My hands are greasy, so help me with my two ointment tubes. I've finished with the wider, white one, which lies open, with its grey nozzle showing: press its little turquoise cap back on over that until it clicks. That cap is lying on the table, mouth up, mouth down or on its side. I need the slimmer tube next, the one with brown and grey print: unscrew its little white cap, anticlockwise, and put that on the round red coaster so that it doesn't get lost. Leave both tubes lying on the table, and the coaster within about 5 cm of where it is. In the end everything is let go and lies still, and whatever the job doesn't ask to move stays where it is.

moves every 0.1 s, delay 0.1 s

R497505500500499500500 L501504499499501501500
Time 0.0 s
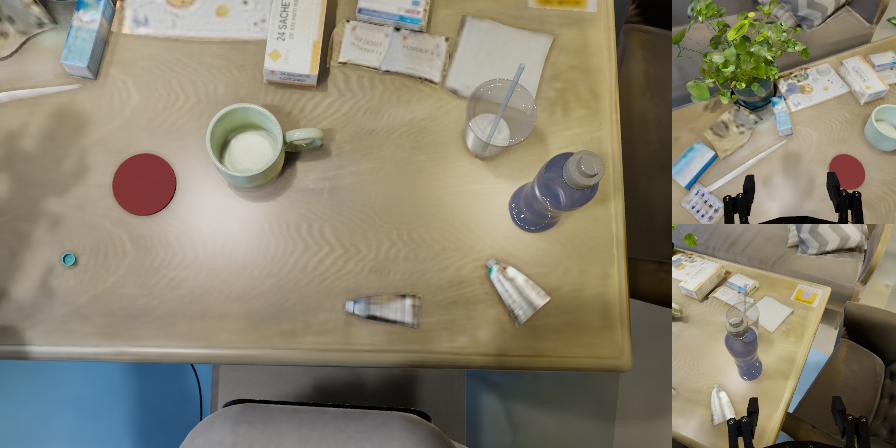C579 R607703281470558576593501536071e592694167 L391704313530558576592504460070e390709201

R494510500500498501500 L502508497
R488522498499495502500e499487491 L505518493496503503500
R483532498498493503500e500483489 L507526490494505504500e493483481
R478544494496492503500 L510535487493508505494e491478477
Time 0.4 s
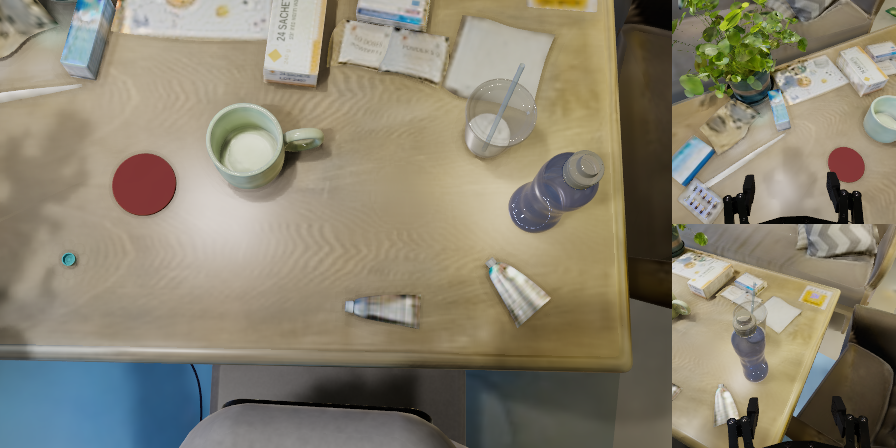C579 R603708281465557574591502541071e592692165 L393709312531561573590505458070e390708198

R474546495496490502500 L509544483491508506494
R472546495496491501500 L510546482490508505493
R471545495497492500500e503490496 L510545483491509505500e492480488
R470544495497493499500e503490496 L511544483491510505494e490478490
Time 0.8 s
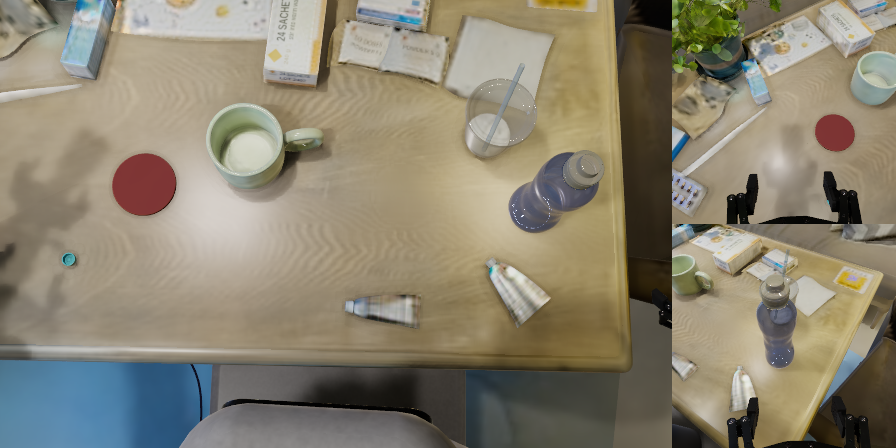C579 R593726280455559567585505553071e592690163 L397725306534570562584507447063e388701191

R470545492495493498500 L511546482490510506500
R469543494496493497500 L511545483491509505494
R468543495497494496500 L511544483491509504500
R468542496497495496500 L510543483491510504495e488483505
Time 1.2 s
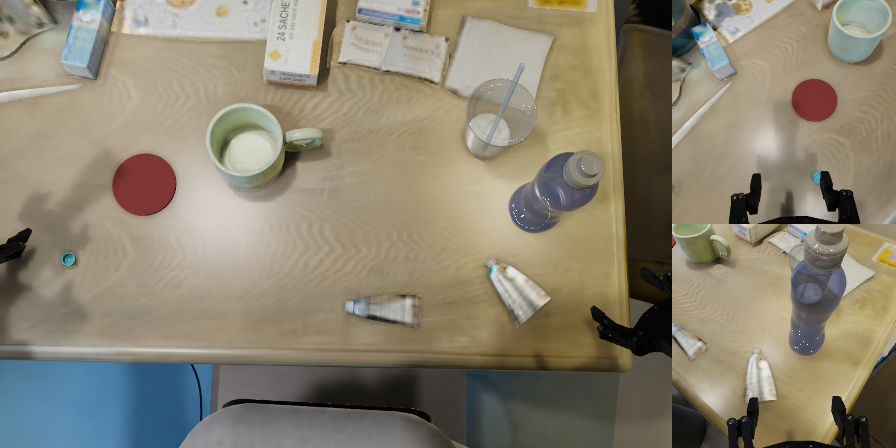C579 R581744277452565559580504560071e593688163 L401742299536580549576506435057e384694190

R467541496496495495500 L510543483491510504500e487483509
R470537498497496495496 L509538484492509504500
R473532498497497496495 L508533487494508503500
R482523499498498497500 L505522491496505502500
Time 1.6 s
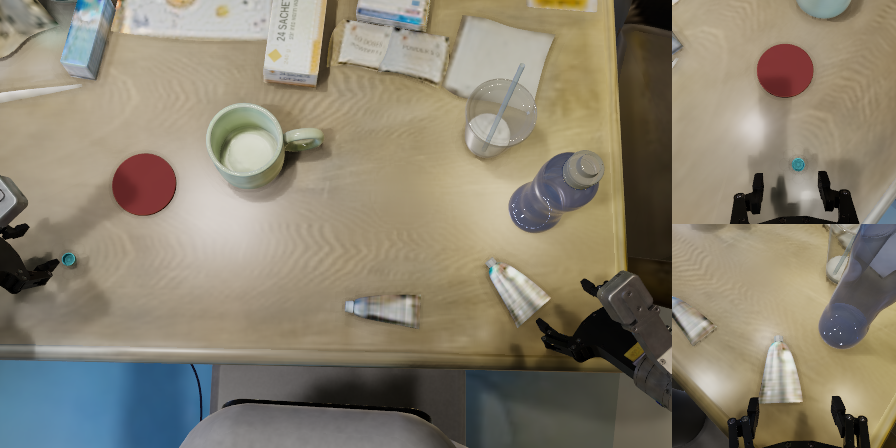C579 R570761276455571554577501564069e593690165 L405758293537586535566502425053e380690193

R489514500499499498500 L503513495497503501500
R495507501 L501505499
R498502500
hold
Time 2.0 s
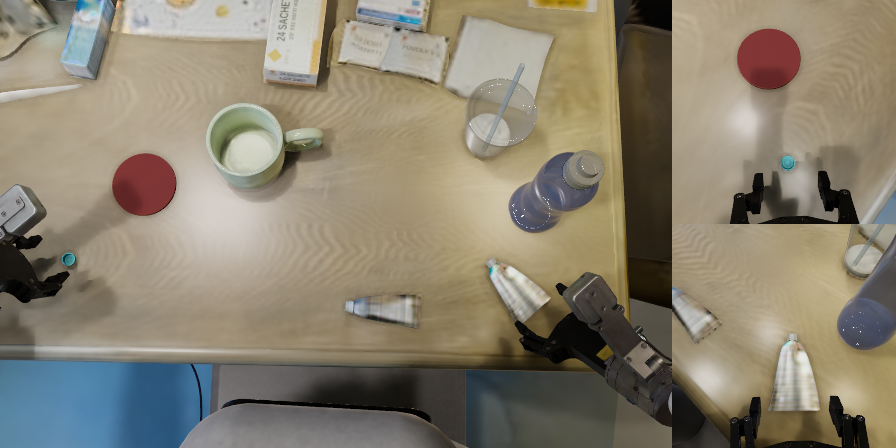C579 R565766276456573552576500565066e593692166 L406763291537588530563500422053e379689195

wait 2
R499506503 L501506502500500500495
R497511507 L503513503500500500495
R493516511 L505521504500500500494
R490520515 L506526505
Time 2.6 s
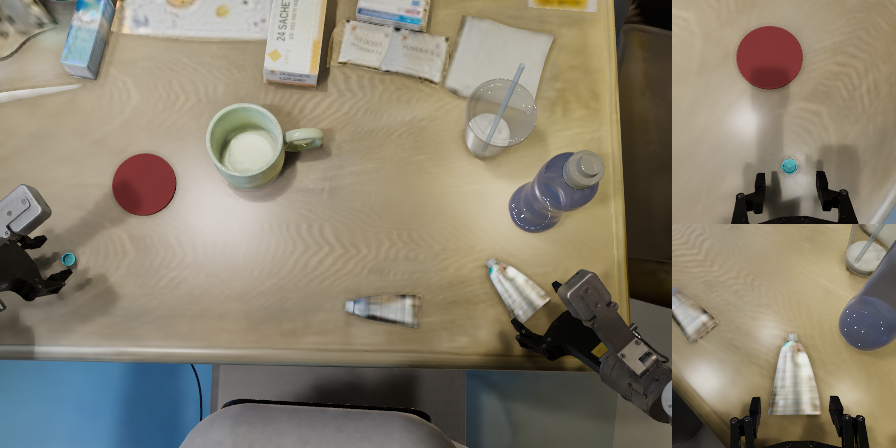C579 R564769277456573552576500565066e593695168 L407767292537588530563500422049e379690196

R490518515 L506524505
R491514513 L505520504
R494509509 L503512503
R496505506 L502507502
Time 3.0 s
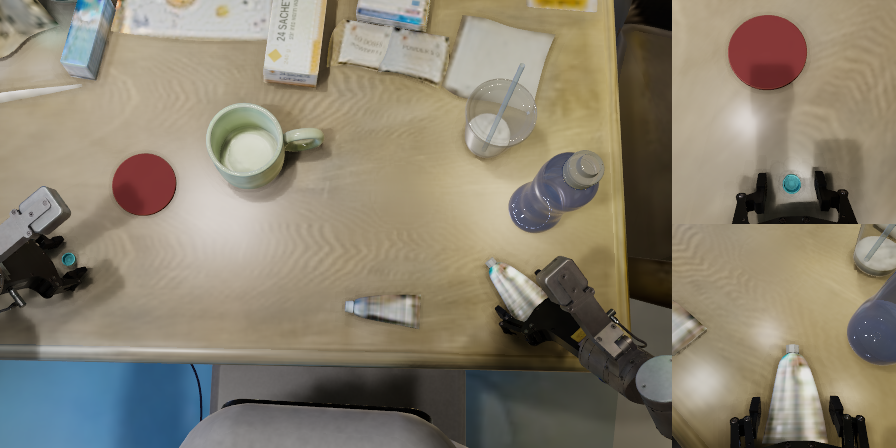C579 R561776282456573552576500565066e593700173 L409775294537588530563500422047e379693199

R499502503500500500460 L501503502500500500460
R500501501500500500460 L501502501500500500460
R500501500500500500460 L501501500500500500465
R500501500500500500460 L500500500500500500484
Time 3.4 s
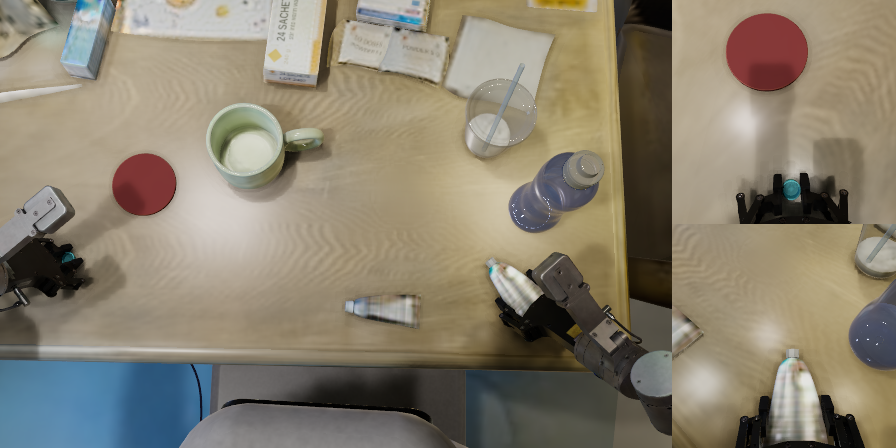C579 R560777283456573552576500565051e593701174 L409777294537588530563500422017e379693200

R500501500500500500460 L500500500500500500484
R500501500499500500460 L500500500500500500484
R500495500 L500494500
R500489500 L501487499
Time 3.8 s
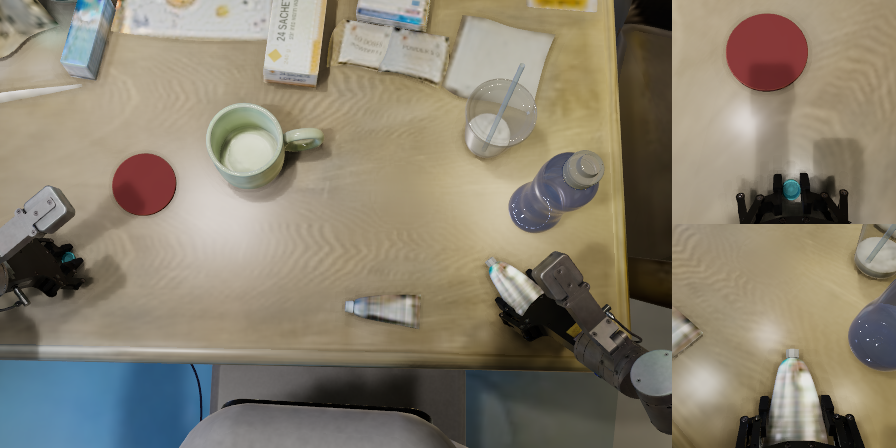C579 R560777283456573552576500565051e594701174 L409777294537588530563500422017e379693201

R495481503505493497490 L518485496497505500490
R489477505509486493490 L536486493493510501490
R484480507512481490490 L550489492492515501490
R481483508514478488490 L556491493493516500490
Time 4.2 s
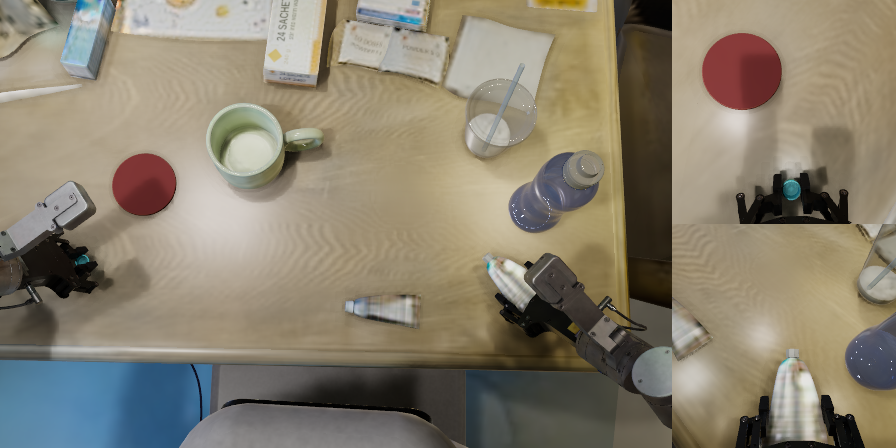C579 R558770285455572552567489574051e597699175 L418772292538590521556495417017e377691205

R479485508514477488490 L558493493495517500490
R478486508515477488490 L557493496497517500490
R477488508515478487490 L558494497499518500490
R475489507515478487490 L560494498501519499490
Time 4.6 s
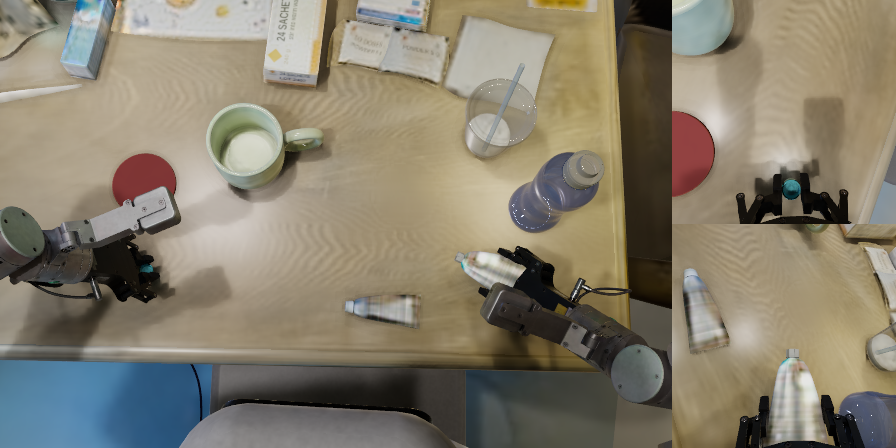C579 R550765287451570552536462585051e604696180 L440770289540592504535489407017e378694219

R473489507516478488490 L561496497503520497490
R473491507515479488490 L561498498504522497490
R471493506515479488490 L560500496505525496490e519514538
R470493507516478488490 L560501497506526494490e520510540
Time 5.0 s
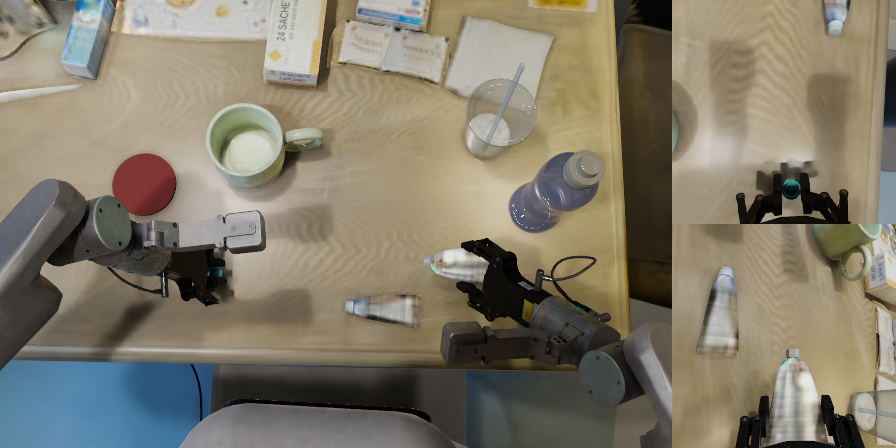C579 R540762290448568551501440580050e609696188 L464770287542591495506492400017e385704231

R470495506516479487490 L548504499505523495490
R470495506516480487490 L540506498504520495490
R468495504516479488490 L523511499502512497490
R468495504516479488490 L509515499500505499490e504497511
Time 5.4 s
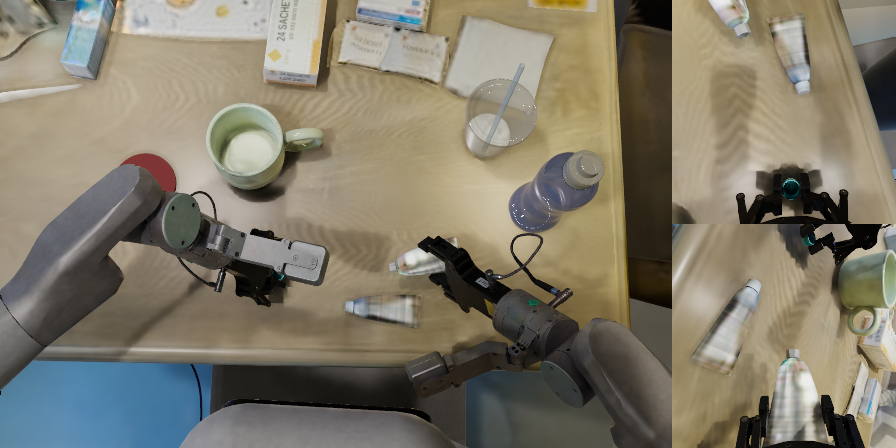C579 R528762291446567551465428560050e610699196 L482773286546588488475500403017e392708243

R469496504516480488490 L502513500e498492509
R469498503516480488490 L498508501
R469499502516480488490 L499503500500500500516
R469498502516480488490 L500501500500500500516
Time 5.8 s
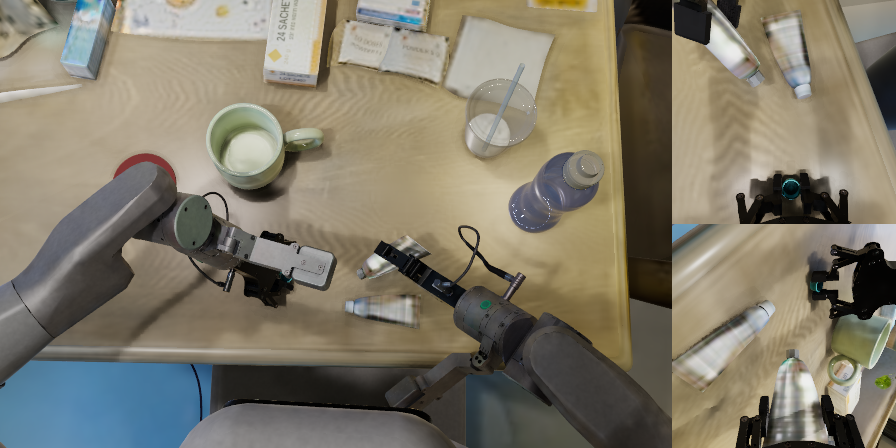C579 R516762292444566550438427527050e608704203 L483777286546588487472500404017e393707246

R469498501516480488490 L500500499500500500513
R470498501516480488490 Le496492506
R470497500516479489490 L498494500e493488507
R471497500516479489490 L494488502
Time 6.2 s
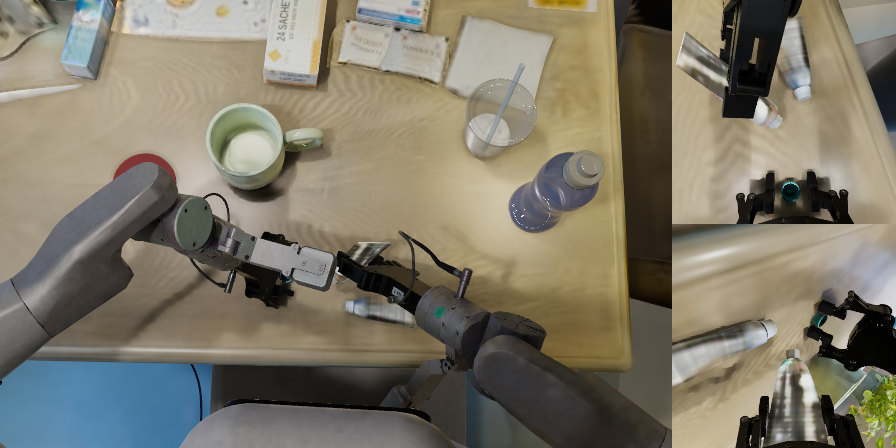C579 R505762291442565548422438489050e605709211 L484777286546588487472500404031e392705247

R473497499516480489490 L490479501501501492500
R474496498516480489490 L484472500501502485500
R475495497516479489490 L475472501501500478500
R476494497517479489490 L474472500501499472500
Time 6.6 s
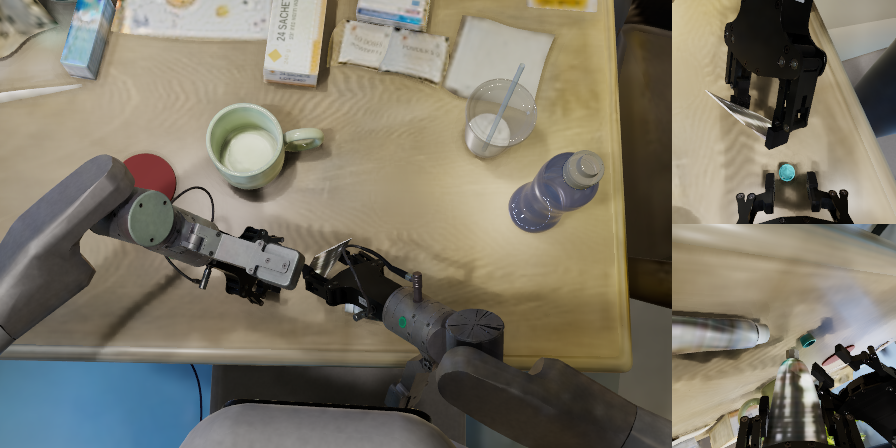C579 R494762290439565545422459453050e602711220 L480767286559579486469506405031e385699242

R478492497517479490490 L469487496496491475492
R480491495517479491490 L469498493491485477492
R483491496517479491490 L465503490487487478491
R485490495516480491490 L459504491486491480500
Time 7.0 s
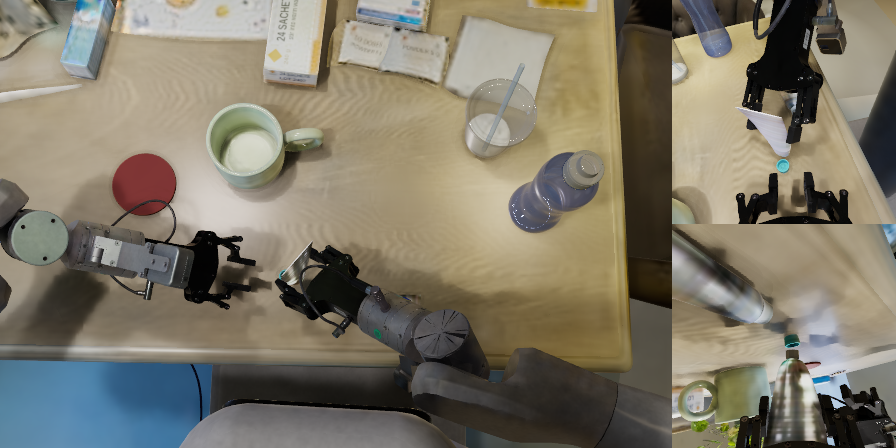C579 R486759288435563542437485424050e601711229 L470759284586550491484510402024e377692230

R491496498511487495490 L467504496490494486500
R495503499505494498490e504488523 L479503499494497491500
R500506500e503490518 L492499501497498495500
R502501504 L498500503
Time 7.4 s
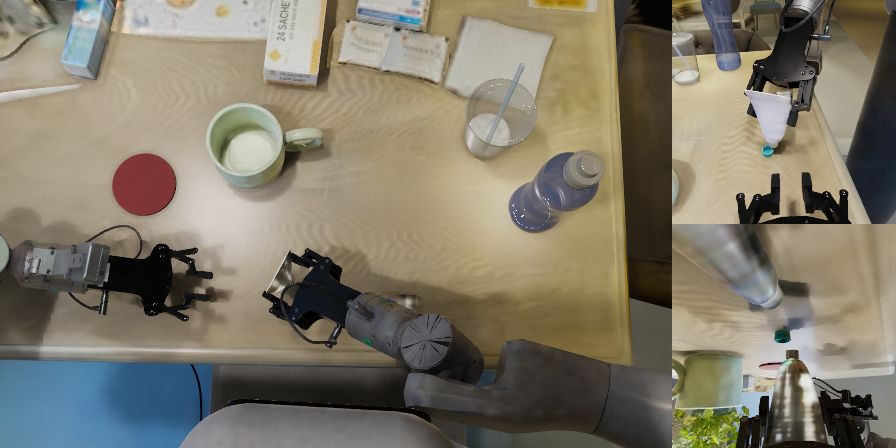C579 R482759285432562538450499414050e602708237 L458760281594532490490501401021e377692228

R501499503 L501498503
L501498503
L501498503
L501498502
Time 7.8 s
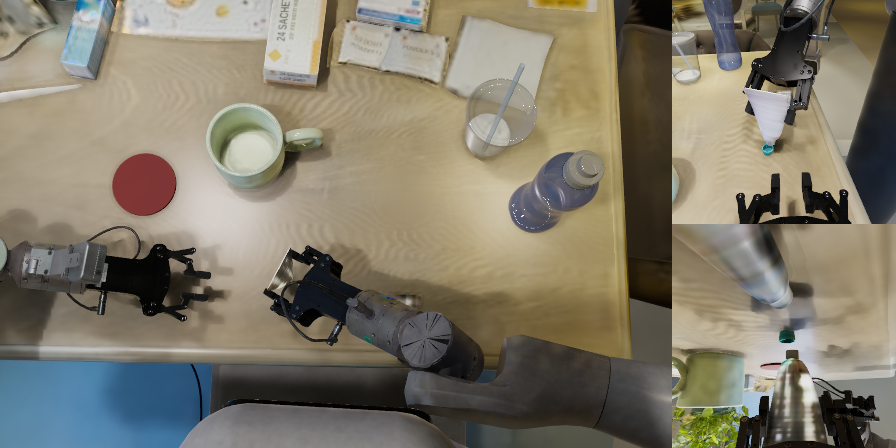C579 R482759286432562539450500413050e602707239 L458760282595531491490500400021e377693228

hold
hold
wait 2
R500503502 L504497502500500499500
R500506504501500500490 L509494503500500498500
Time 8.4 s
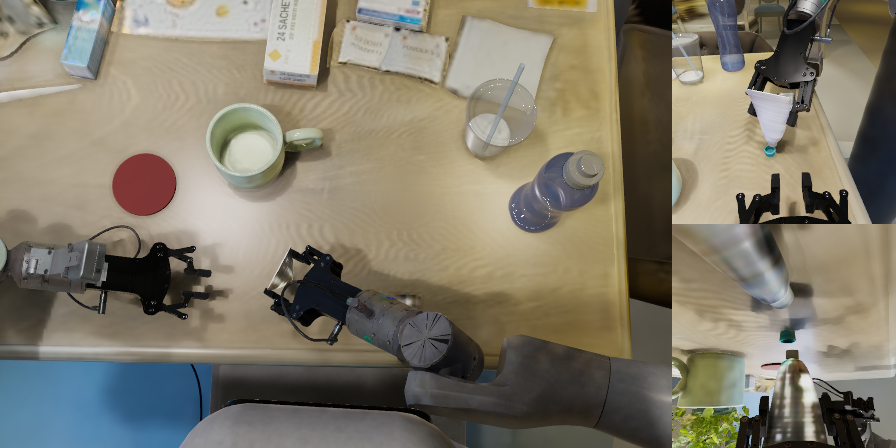C579 R482759287433563539450500414050e602707239 L458760282595531492492500400021e377693228

R499507503 L522486505500500494491
R498507501e500493514 L532480507500500491491
R498506500e501491516 L540475509499500489489
R500505502 L544472510499500488494
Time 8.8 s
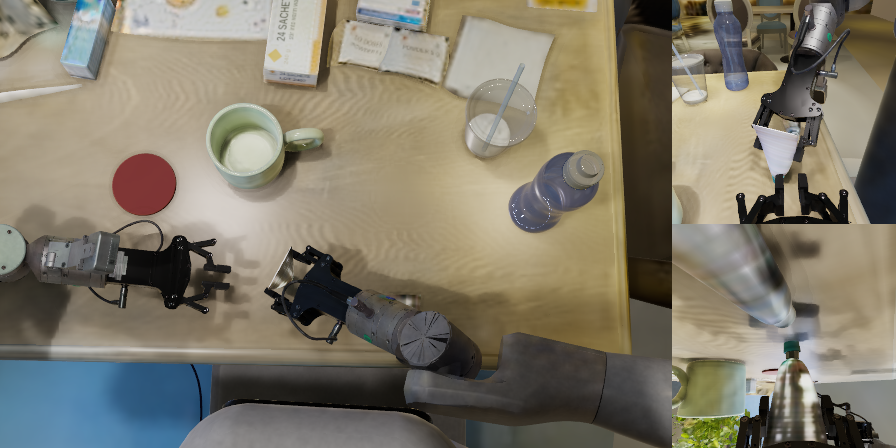C579 R482762287432562539450500414050e602706241 L468754284597522492492499400012e379696229

R501503502 L541477509500501489490
L535483507500501490494
Re501494510 L524500504500500494500
Re501492512 L515513501
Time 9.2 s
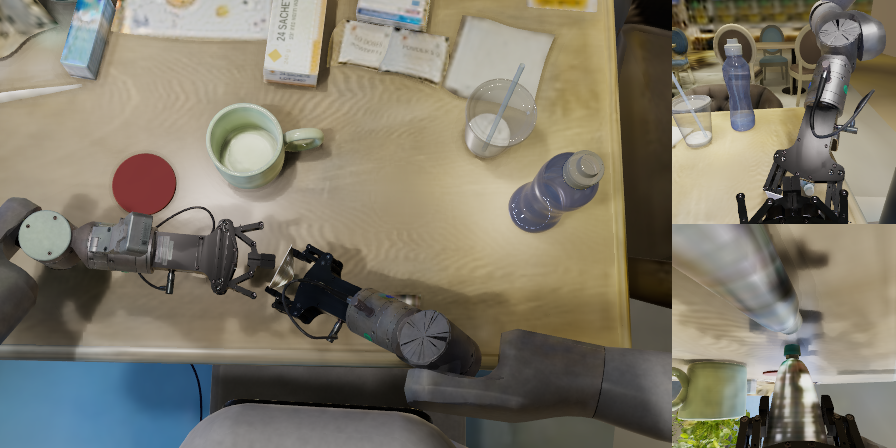C579 R482763287432562540450500414050e602705244 L483747287599508491491500400000e384703232

L507515500e506505508
L503511501e503501508
R500502500 L500509501
R500504499 L500509501
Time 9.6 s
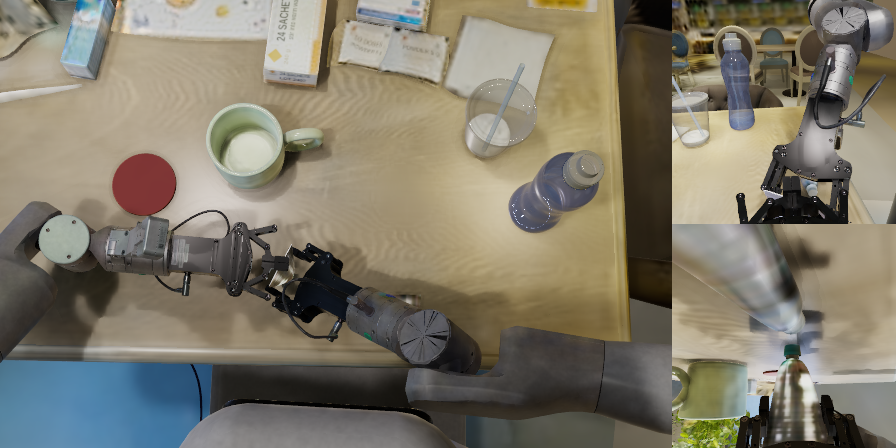C579 R482763288432562540450501413050e602703246 L485751287599507492492500400000e387706234

R500504499e499494510 L499510500
R500503499e499493511 L499512499
L498510499
L498509499
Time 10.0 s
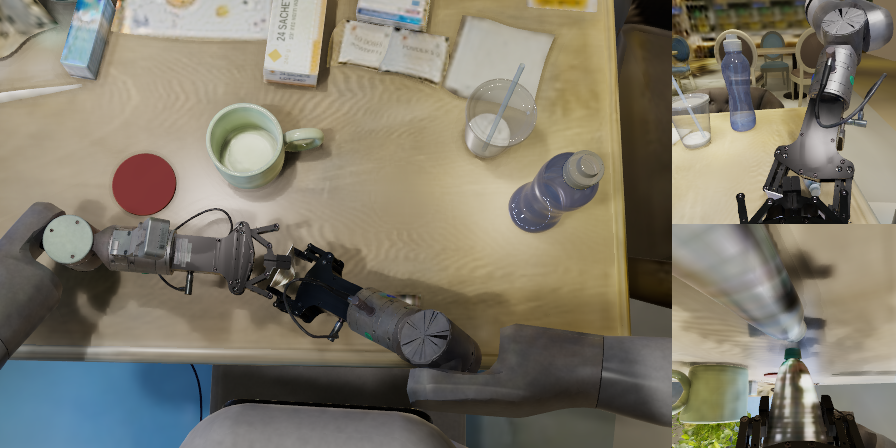C579 R483764288433562540450501414050e602702248 L486753288600505492492502400000e388707235

R498500498 L498509498
R498500498 L498509498498501502500
R498500498 L497509498498501502500
R499500498 L497509498
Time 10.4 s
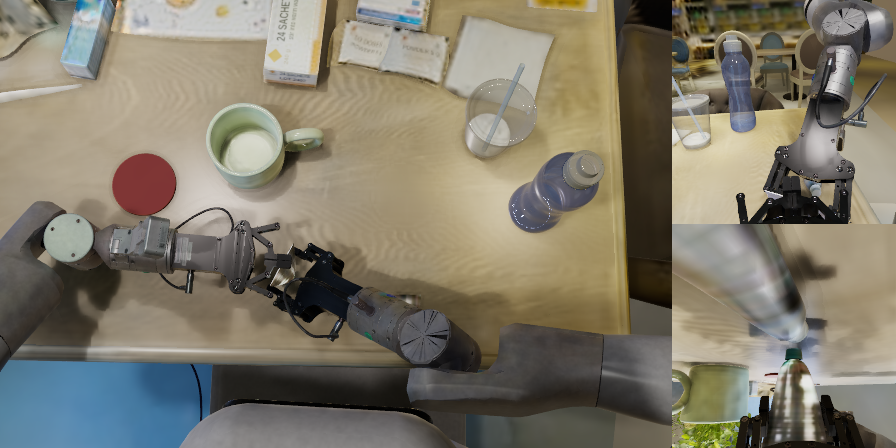C579 R483764288433562540450501414050e602702249 L486753288599505491491501400000e389708235

R499500498 L498508498499500503500
R499500498 L498508498499500503500
L497509498
L497509498
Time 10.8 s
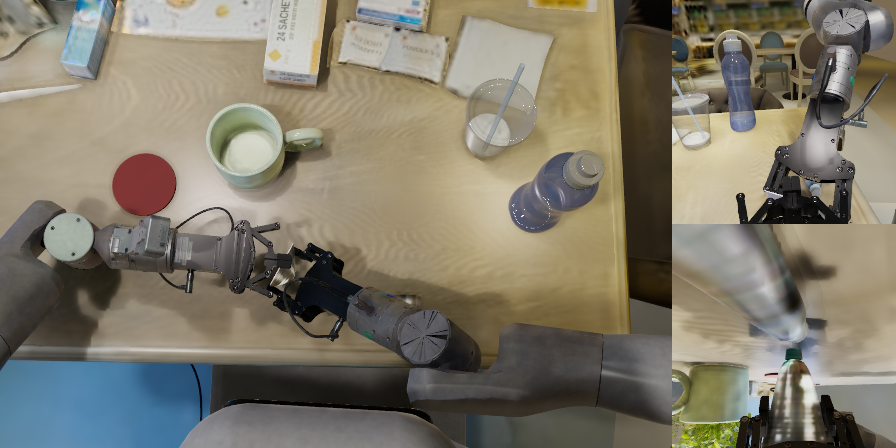C579 R483765288433562540450501414050e602702249 L486753288599505491491501400000e389708235

L497508498
L497508498
L497509498
L498503498
L498497498
L490489498
L484481500
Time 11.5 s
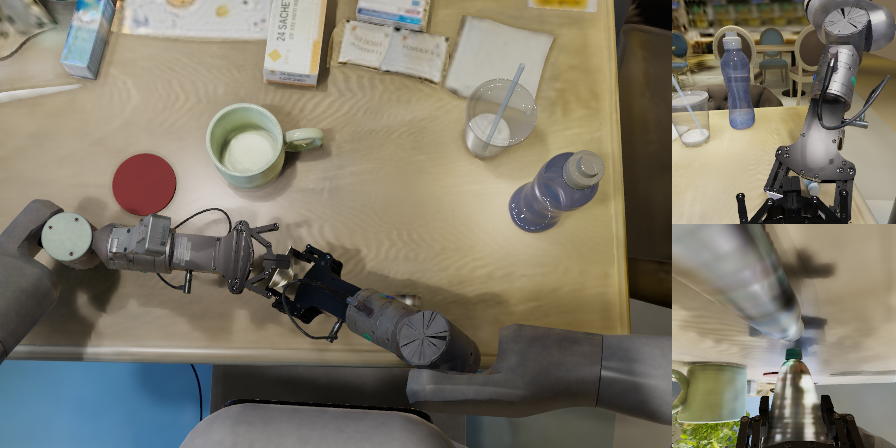C579 R482764287432562540450501413050e602702249 L485752288599507491491500400000e387706235

R501494502 L476486502505500500514
R501487502e503492506 L472494503509501500506
R498485504493503505490e504493504 L475502503517502501507
R495487507485506511490 L480506504525503502500e496493502
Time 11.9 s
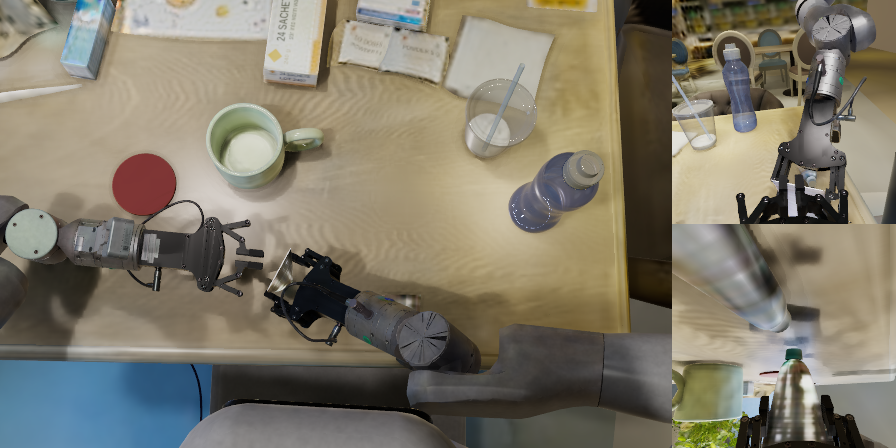C579 R482762286432563537450496414050e602701249 L476747288599508490489510401006e383701234

R495494509479509511490 L482507503527504503515e496493502
R498501509475511509490 L482506503527505504513
R497502509474512507490 L474501504527504509520
R497503509474513505490 L465496504526502513513
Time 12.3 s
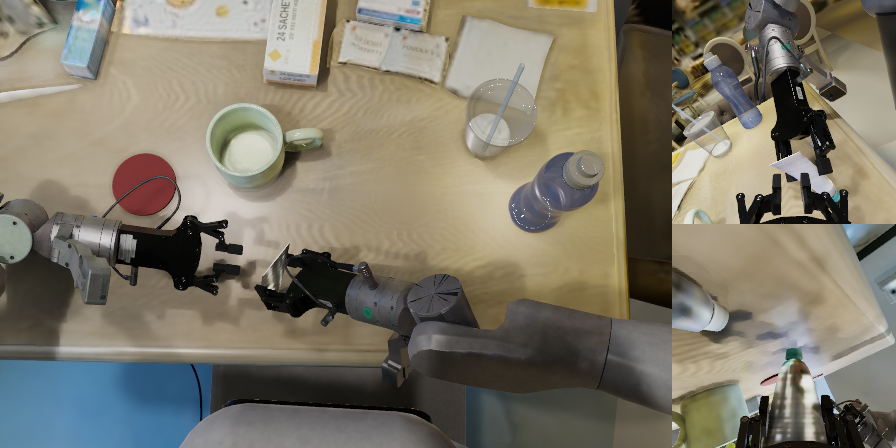C579 R479761286426563524443460428050e602702249 L468750289598518489481546413021e381697233

R497503510474514503490 L460492503522501514514
R498504510474515501490 L459492501519500514508
R498504510475516499490 L470494500513500510507
R499505508475516498490e483515499 L481496498507500507500e493484488
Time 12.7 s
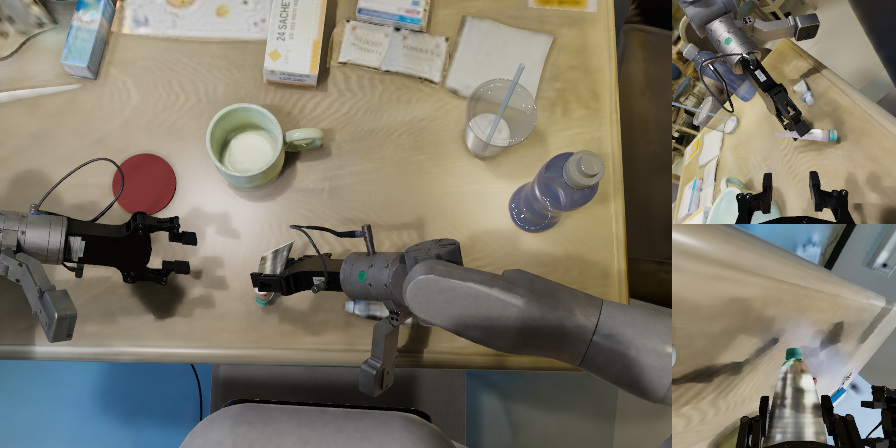C579 R478763288428569511433436463050e597705249 L453747290592539497470566431037e374686227

R498505508475516498490e482515499 L492498498503500503500e498495493
R498505507475517497490 L497499499
R498505508475518496490
R498505508476518495490
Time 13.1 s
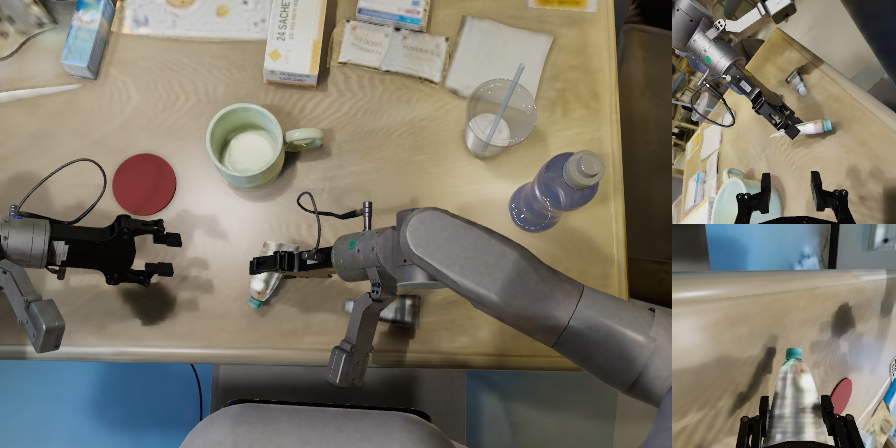C579 R478766289433574500426433507050e591710250 L450747290590543498467567434039e373682224

R498506507476518494490
R497506506476518495490
R496505506477519495490
R496506505477519494490
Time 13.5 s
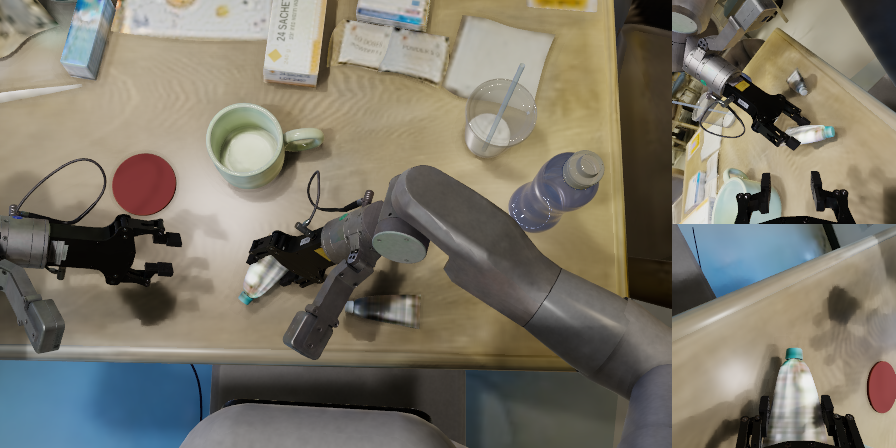C579 R477769290437577489429449549050e583713252 L450747290590543498467567434039e373682224

R494506503476519494490
R494506503476520495490
R492506502476520496490
R492507500476519496490e488498509
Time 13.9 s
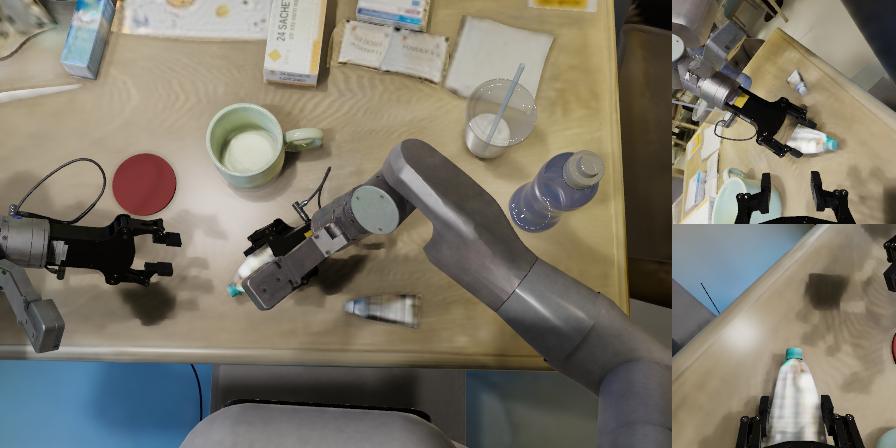C579 R475771290439576479445478580050e576716253 L450747290590543498467567434039e373682224

R493509500482514497490e493495511
R499512505490508497490
R500509504496504498490
R500506503
